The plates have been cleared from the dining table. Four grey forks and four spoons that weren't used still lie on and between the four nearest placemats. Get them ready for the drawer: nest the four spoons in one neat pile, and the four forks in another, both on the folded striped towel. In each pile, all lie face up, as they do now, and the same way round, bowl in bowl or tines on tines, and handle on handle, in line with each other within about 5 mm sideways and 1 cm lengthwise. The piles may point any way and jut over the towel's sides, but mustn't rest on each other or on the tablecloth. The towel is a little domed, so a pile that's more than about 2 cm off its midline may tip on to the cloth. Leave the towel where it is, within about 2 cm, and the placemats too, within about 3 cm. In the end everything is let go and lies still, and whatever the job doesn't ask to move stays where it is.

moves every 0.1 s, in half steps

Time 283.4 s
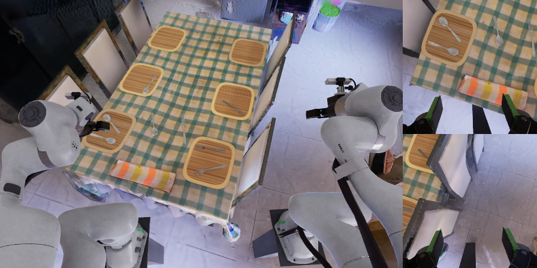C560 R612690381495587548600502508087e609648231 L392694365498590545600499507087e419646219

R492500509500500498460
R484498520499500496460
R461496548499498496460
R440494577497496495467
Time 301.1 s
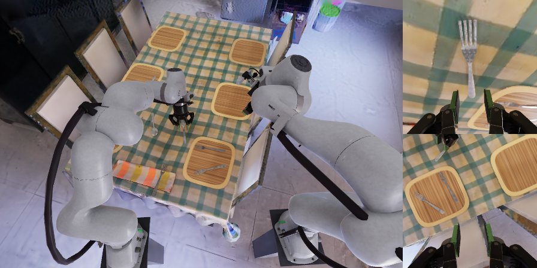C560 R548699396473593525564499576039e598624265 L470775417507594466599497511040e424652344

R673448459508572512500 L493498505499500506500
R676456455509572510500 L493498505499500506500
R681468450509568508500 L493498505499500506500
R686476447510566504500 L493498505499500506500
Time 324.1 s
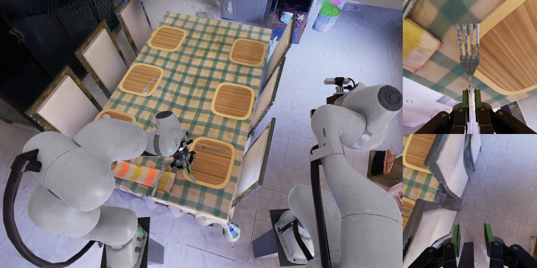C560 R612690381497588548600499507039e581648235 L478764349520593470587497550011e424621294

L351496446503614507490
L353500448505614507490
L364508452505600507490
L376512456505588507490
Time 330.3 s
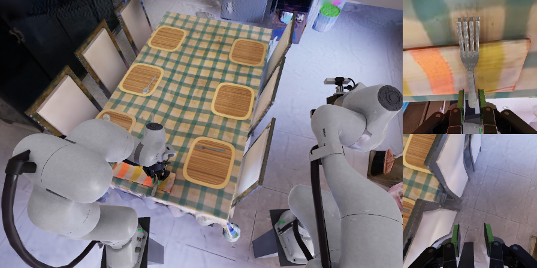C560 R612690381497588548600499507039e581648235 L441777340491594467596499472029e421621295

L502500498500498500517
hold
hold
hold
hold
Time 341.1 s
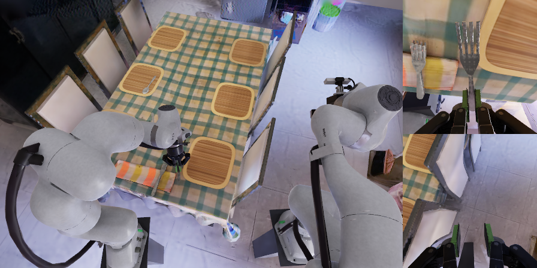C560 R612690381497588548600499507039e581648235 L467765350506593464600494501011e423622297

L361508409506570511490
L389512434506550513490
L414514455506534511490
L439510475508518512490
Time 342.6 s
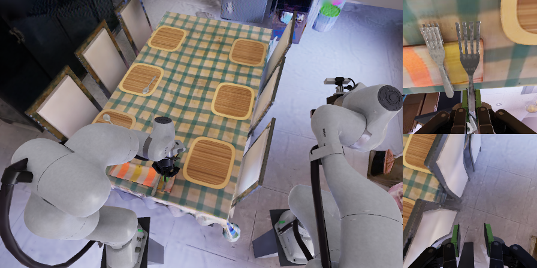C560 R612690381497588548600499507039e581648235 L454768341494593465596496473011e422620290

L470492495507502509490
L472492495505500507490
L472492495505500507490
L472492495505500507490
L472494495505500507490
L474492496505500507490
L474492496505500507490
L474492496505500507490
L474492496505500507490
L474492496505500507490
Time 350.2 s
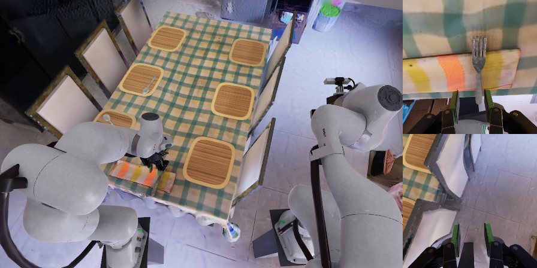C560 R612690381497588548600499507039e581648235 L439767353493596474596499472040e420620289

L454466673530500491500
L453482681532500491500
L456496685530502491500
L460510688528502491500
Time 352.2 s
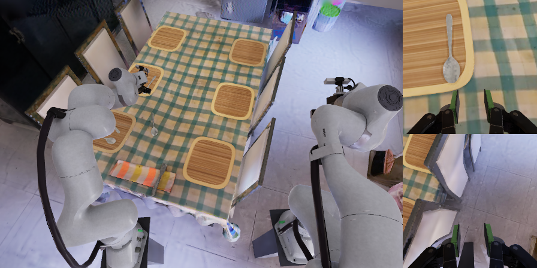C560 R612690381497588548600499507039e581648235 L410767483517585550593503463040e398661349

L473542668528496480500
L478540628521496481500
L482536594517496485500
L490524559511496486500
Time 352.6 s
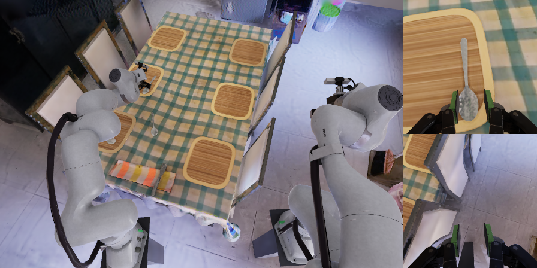C560 R612690381497588548600499507039e581648235 L407773500520579558593503463040e395679356

L494510537506496489500
L496500524504496490500
L497496518502496490500
L500498514502498490500
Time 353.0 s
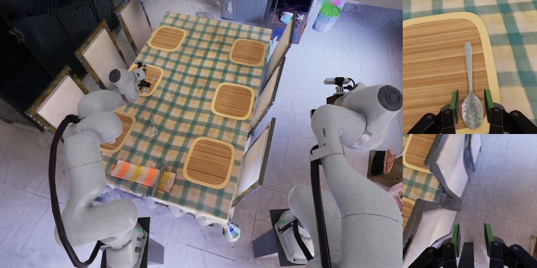C560 R612690381497588548600499507039e581648235 L406774502520578559593503464040e395683357

L502500511502498490500
L500504510502498490500
L500504510502496490500
L498504510502496490500
L498504510502496490500
L498504510502496490500
L498504510502496490500
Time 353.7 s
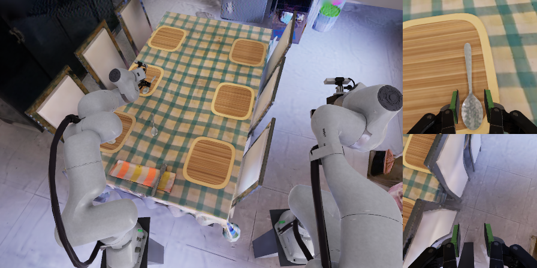C560 R612690381497588548600499507039e581648235 L406773502521578559593503464040e395684357

L498504510502496490500
L499506508501498492500
L497506506
L497504504
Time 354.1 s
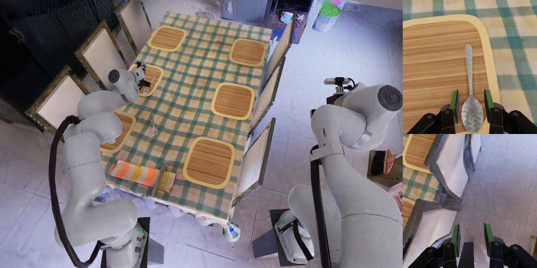C560 R612690381497588548600499507039e581648235 L406774503522577560594500465040e395685357

hold
hold
hold
hold
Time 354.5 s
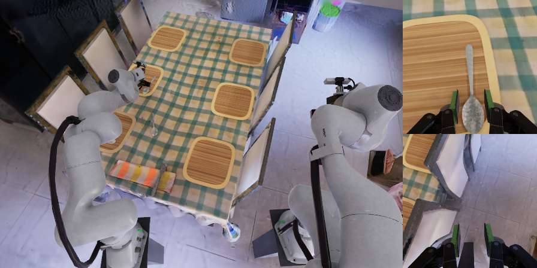C560 R612690381497588548600499507039e581648235 L406774503523577560594500465040e395686357

hold
L501502504500500500490
L503504509500498500490
L507510519500498500491
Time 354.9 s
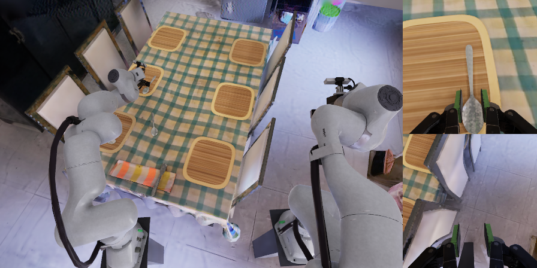C560 R612690381497588548600499507039e581648235 L406774504523577560594499465030e395687358

L511518530500496500500
L514526537
L514534539502494502500
L509532532502492502500
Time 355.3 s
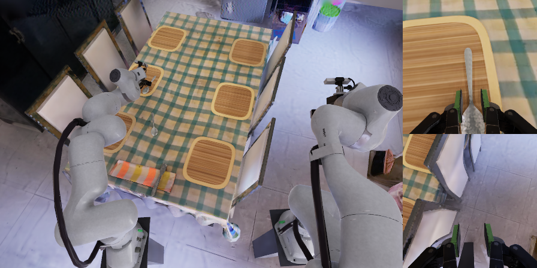C560 R612690381497588548600499507039e581648235 L408778507524577560593498465030e397693359

L504526523502492502500
L502518514500494502500
L500512510500494502500
L501506508500494502500
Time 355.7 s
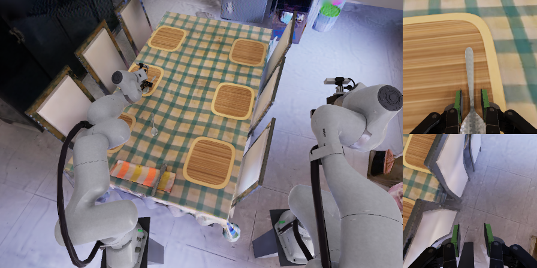C560 R612690381497588548600499507039e581648235 L408781509524576561594499465030e399699360

L503506507499494504500
L505506505
L505504505
L503502505
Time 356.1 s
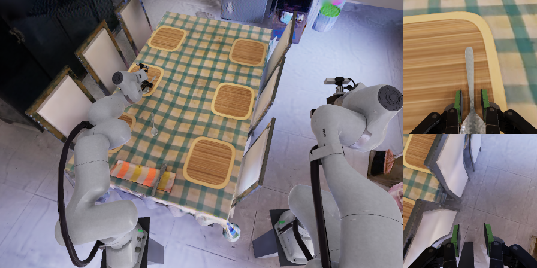C560 R612690381497588548600499507039e581648235 L408782509523576561594499465030e399700360

L501500504
L501500504
L501500504
L503500505
L503500505
L503500505
L504500503
L504500503
L504500503
L504500503
L504500503
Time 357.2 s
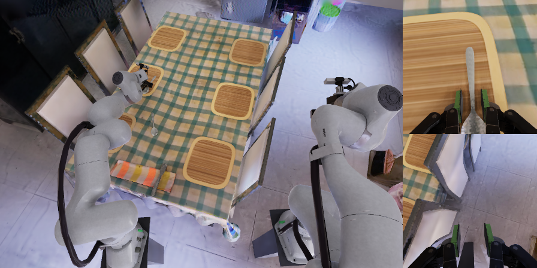C560 R612690381497588548600499507039e581648235 L408782509523576561594499466030e399700360

L504500503
L504500503
hold
hold
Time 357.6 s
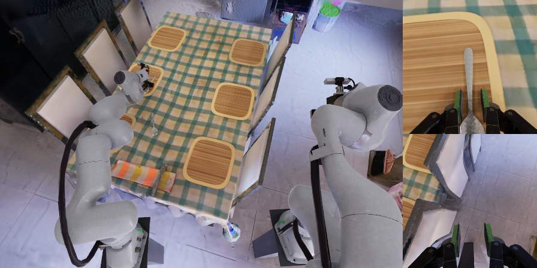C560 R612690381497588548600499507039e581648235 L409782509521577561594500467030e401700360

L494498501
L494498501
L494498501
hold
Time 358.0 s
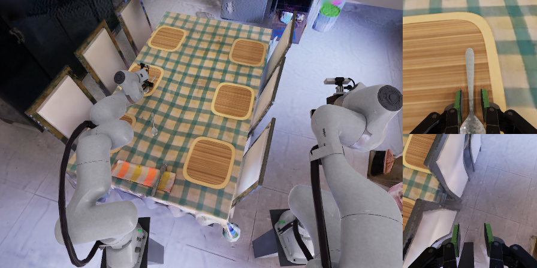C560 R612690381497588548600499507039e581648235 L408782510521577561595500467030e401700360

hold
L498500500500500500470
L498500498500500500470
L498500500500500500471
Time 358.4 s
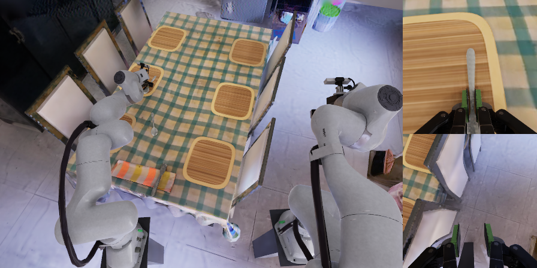C560 R612690381497588548600499507039e581648235 L408782510521577561595500467012e401700360

L498498500500500500488
L498498500500500500489
L498498500500500500489
L498488500
L498476500
L497452479500492500490
L497430457498484500490
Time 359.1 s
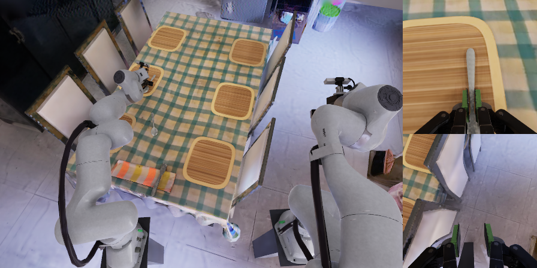C560 R612690381497588548600499507039e581648235 L408779510520575563595500470011e401698360

L497428412496470499490
L495444400494472501490
L490454354492458501490
L482462318492446501490
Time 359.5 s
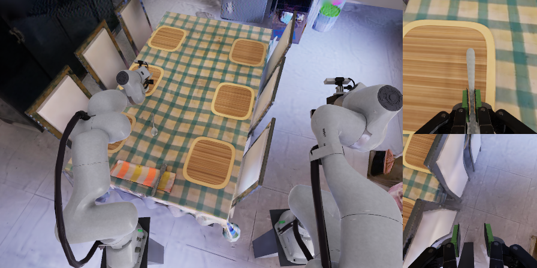C560 R612690381497588548600499507039e581648235 L408771503510574566599499487011e405680357

L478466287492434501490
L477466267492428501490
L474462260494426501490
L473466264494428499490
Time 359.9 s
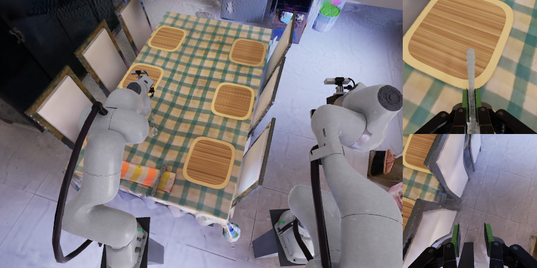C560 R612690381497588548600499507039e581648235 L407768478486576564598500521011e427660348

L475474315496446499490
L472484321498446500490
L468494367498462498490
L461498347498452500490
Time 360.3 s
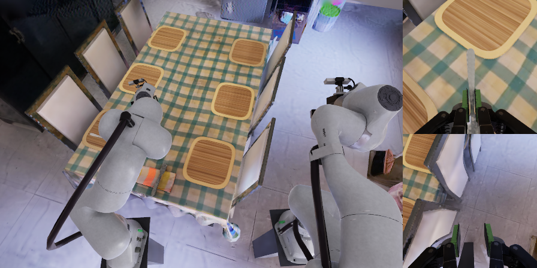C560 R612690381497588548600499507039e581648235 L408764458471576559589499545011e449654334

L461500327496442499490
L459498300496430499490
L463496287497424504490
L461496286501424508490
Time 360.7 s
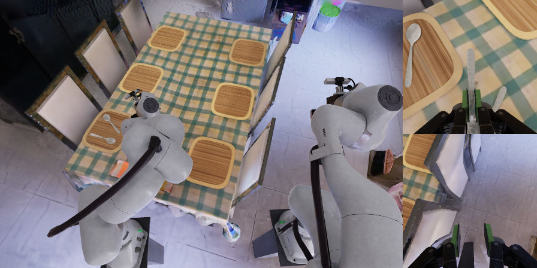C560 R612690381497588548600499507039e581648235 L408765433458580544570498571011e468655317

L451494291502422511490
L438494295502422513490
L429494297502422513490
L427494297502422513490
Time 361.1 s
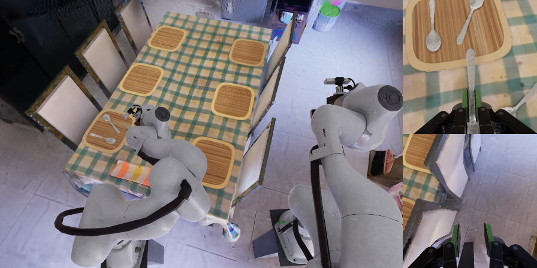C560 R612690381497588548600499507039e581648235 L408765405444579524539499592011e484664294

L430496295500422512490
L432500294500422510490
L434500294500424510490
L437504311498432510490
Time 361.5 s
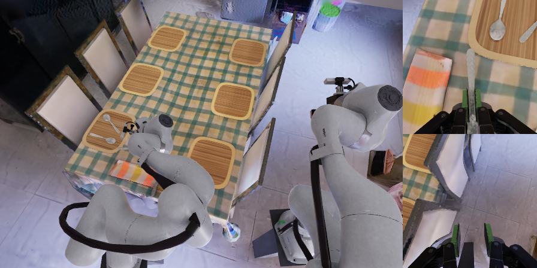C560 R612690381497588548600499507039e581648235 L406767379438579501501499600011e488671278

L440508329499440508490
L443512369497456508490
L446514401497468506490
L451508431497480506490
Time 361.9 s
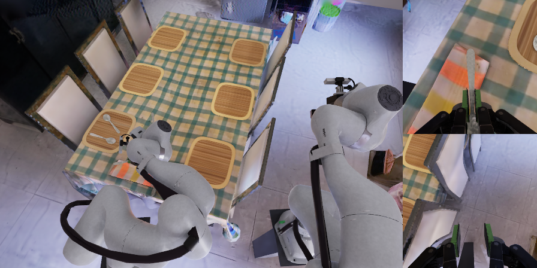C560 R612690381497588548600499507039e581648235 L404769365438578489481499598011e488672271

L454506448497486504490
L457504454495490503490
L459504456495492503490
L459504456495492503490
L458504458495492503490
L458502458495492503490
L458502458495492503490
L458502458495492503490
L458502458495492503490
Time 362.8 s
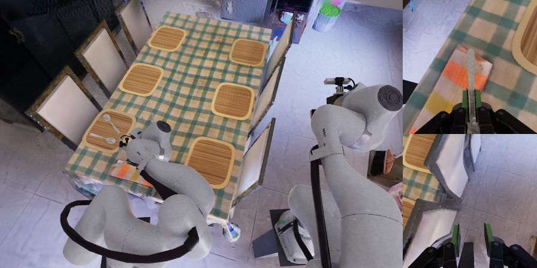C560 R612690381497588548600499507039e581648235 L403770364438577488479499598011e488672271

L458502458495492503490
L464502463495494503490
L478502476
L490502490
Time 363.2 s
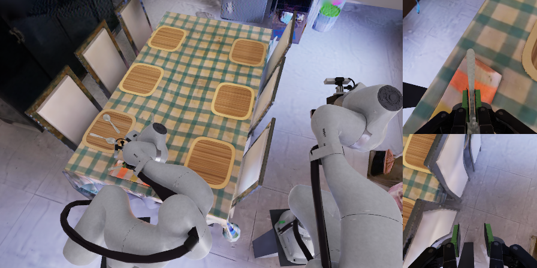C560 R612690381497588548600499507039e581648235 L398770359437576484476500597011e488672271

L498502498
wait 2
L496502497
L492504497
L483508495
L473512493
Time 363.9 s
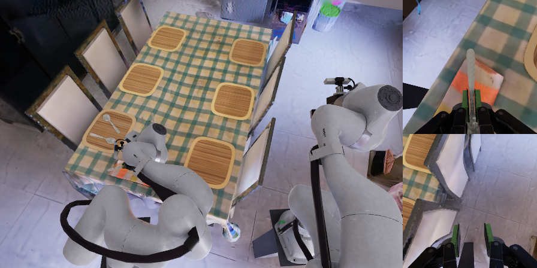C560 R612690381497588548600499507039e581648235 L397770358437576484476500597011e489672272

L467524492
L465536494
L474544496
L484546499
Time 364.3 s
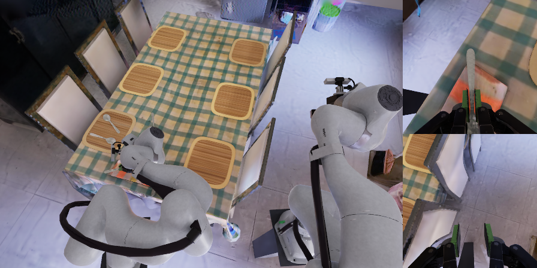C560 R612690381497588548600499507039e581648235 L392774357435574484475499597011e489673275

L494536501499502494490
L501528504499502494490
L507520507499502492490
L509514510501504492490
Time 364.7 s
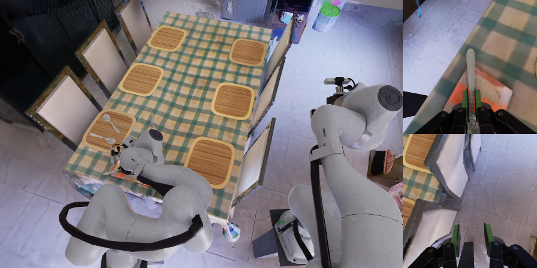C560 R612690381497588548600499507039e581648235 L391777356435574483474499597011e490674277

L510512512501504492490e498494512
L510510510499504492490
L509510510499504494490
L509510510499504494490
L509510510499504494490
L509508510499504494490
L509508510499504494490
L509508510499504494490
L509508510499504494490
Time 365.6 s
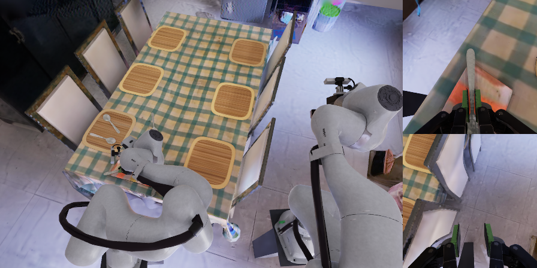C560 R612690381497588548600499507039e581648235 L391778356435574484474499597011e490674277

L509508510499504494490
L507508509499504494490
L503506507
L501504504
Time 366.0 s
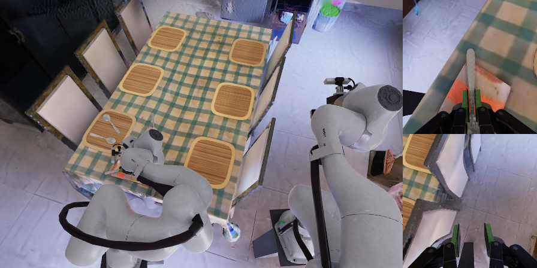C560 R612690381497588548600499507039e581648235 L392778357436575485476499597011e490674278

L502504502
L502504502
L502504500
L502504500
L502504500
L502504500
L502504500
hold
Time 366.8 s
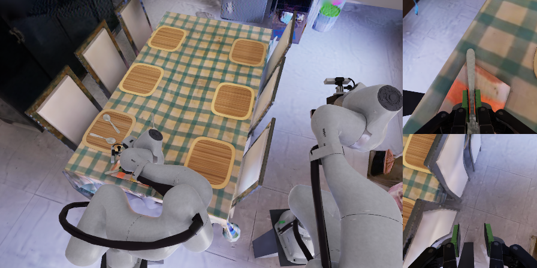C560 R612690381497588548600499507039e581648235 L392778357436575485476500597011e490674278

hold
L504502501
L504502499
L504502499
L504502499
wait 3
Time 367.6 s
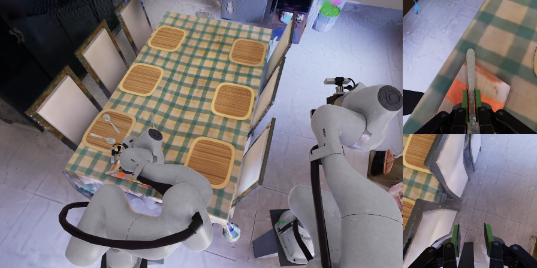C560 R612690381497588548600499507039e581648235 L392779357437576485476500597011e490674279

hold
hold
hold
hold
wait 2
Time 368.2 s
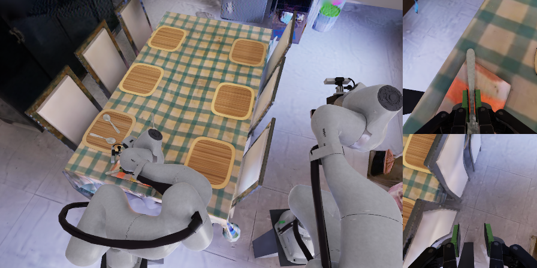C560 R612690381497588548600499507039e581648235 L392779357437576485476500597011e489673279

L498498500500498500529
L498498500500498500529
L498498500500500500529
L500498500500500500517
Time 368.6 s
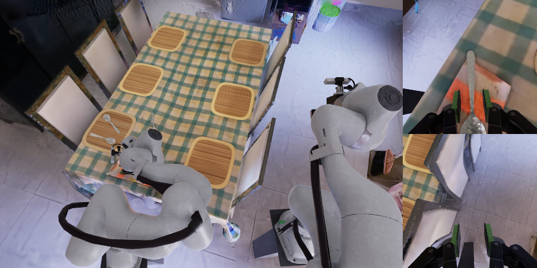C560 R612690381497588548600499507039e581648235 L392779357437576484476500597038e489673279

L500486500
L500474500
L492446509500504500500
L485420518500508500500
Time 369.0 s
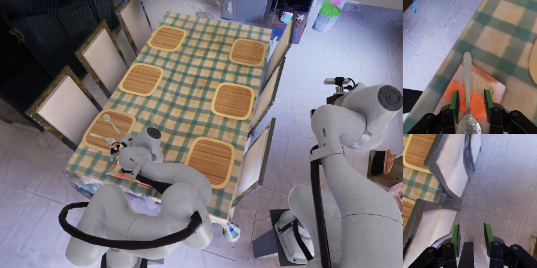C560 R612690381497588548600499507039e581648235 L391776359438577486477499597040e489672280

L455416549498520498500
L429422573497530493500
L406446600497538491500
L391468615496542489500
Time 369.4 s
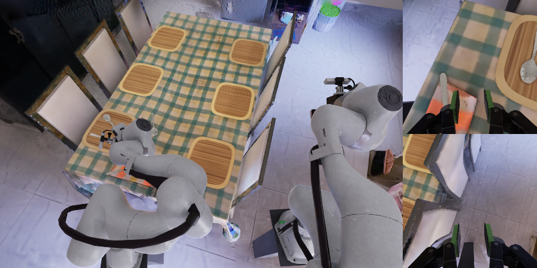C560 R612690381497588548600499507039e581648235 L381765371437578497493498600040e486668288

L393494628494542485500
L403510642495544481500
L412526647496544477500
L419534651496544477500e324414665
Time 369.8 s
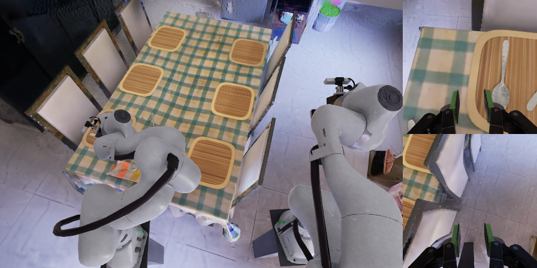C560 R612690381497588548600499507039e581648235 L362765389442581508515501599040e471658315

L436542635497540479500
L451546621497536481500
L479544588496528487500
L500542559495520491500
